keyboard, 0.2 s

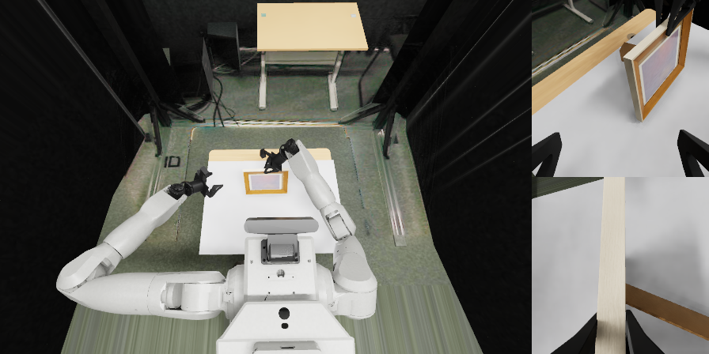R 3 1201 579, -63 74 -24, -1 31 95, 18. L -243 1133 494, 68 52 52, 64 -7 -76, 88. Camera 1399, 0 91 41, 100 0 0

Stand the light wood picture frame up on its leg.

R> f5 s1 x18 L> z2
